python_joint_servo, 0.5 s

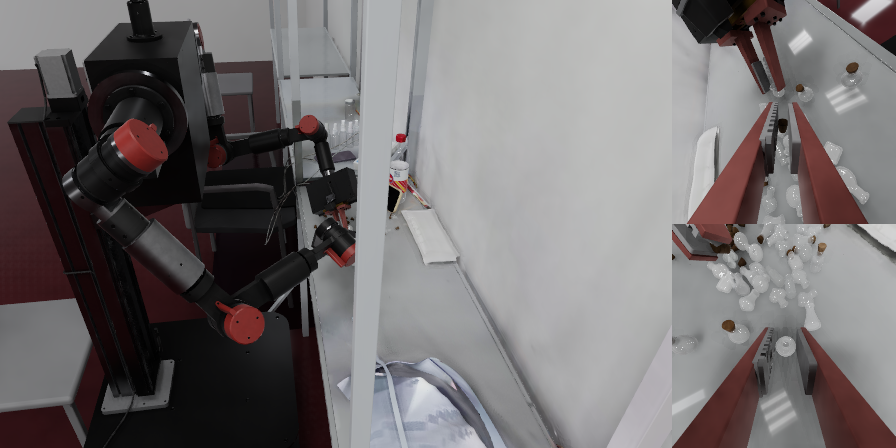R joints 126 -83 -128 -72 48 61 -33, 425 -34 30, 32 59 -74, 88 -47 1, 18. L joints -96 -108 108 -96 -28 82 104, 410 43 65, 13 -75 -65, -79 32 -53, 7. Camera 218 -1068 844, 13 82 -56, 99 -15 0
right.servo_j([2.206, -1.441, -2.234, -1.259, 0.842, 1.070, -0.578])
right.gripper.move(0.018)
left.servo_j([-1.667, -1.890, 1.889, -1.677, -0.482, 1.438, 1.815])
left.gripper.move(0.007)

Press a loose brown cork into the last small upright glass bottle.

right.servo_j([2.080, -1.377, -2.220, -1.203, 1.135, 0.778, -0.892])
right.gripper.move(0.040)
left.servo_j([-1.673, -1.967, 1.735, -1.553, -0.613, 1.365, 1.703])
left.gripper.move(0.002)
